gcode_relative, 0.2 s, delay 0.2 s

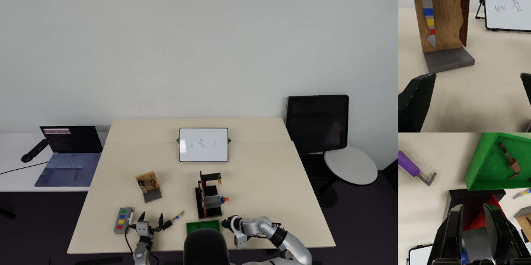R 227 -104 77, 34 41 -85, -36 89 29, 22. L 290 230 58, 98 -17 -9, -16 -98 8, 82. Camera -55 12 1009, 67 -2 -75, -5 -100 -2

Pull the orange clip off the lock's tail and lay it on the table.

T1 G91 G1 X7.4 Y-13.9 Z-2.0 A8.0 B6.4 C-7.6 S21.5
